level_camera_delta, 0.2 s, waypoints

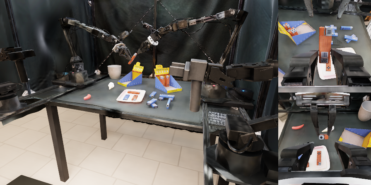R 10 81 1043, -76 59 28, 35 1 94, 45. L -53 127 1062, 75 59 -29, -31 -6 -95, 24. Camera 350, 0 32 95, 100 0 0

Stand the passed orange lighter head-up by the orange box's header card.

R499495500500500502501 L503494502500500498477
